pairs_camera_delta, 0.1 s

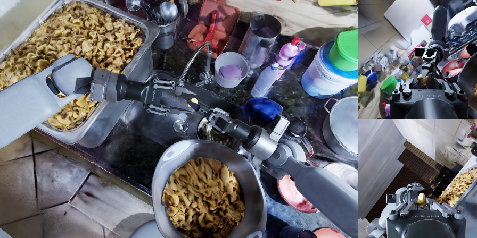R 34 -44 605, -86 -51 -3, 13 -26 96, 20. L 30 -44 605, 96 19 19, -24 92 31, 49. Camera 926, 1 -39 -92

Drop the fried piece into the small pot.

R: position x=+7 y=+5 z=+0 rotation rx=+0.0 ry=+0.0 rz=+0.0 grip=-4 | L: position x=-8 y=-1 z=-1 rotation rx=+0.1 ry=-0.4 rz=+0.2 grip=+1
